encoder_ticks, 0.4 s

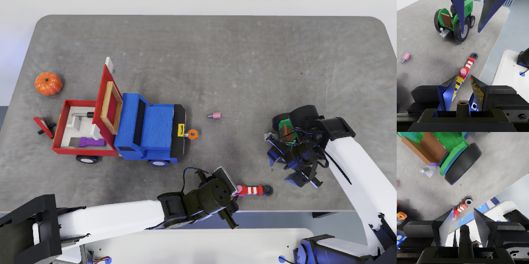R joints 11 78 59 -69 -11 58, 215 -230 106, -5 17 -98, -75 -66 -8, 46. L joints -72 96 53 -2 -10 -7, 167 -100 81, 35 -60 -72, -87 -50 0, 33. Camera 9 -5 835, 41 -1 -91, -1 -100 1
2168,2934,2722,1260,1928,2711,46,1229,3140,2649,2025,1936,1969,33

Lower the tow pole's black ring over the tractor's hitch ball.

2259,2887,2643,1330,1942,3045,39,1229,3140,2649,2025,1936,1969,33
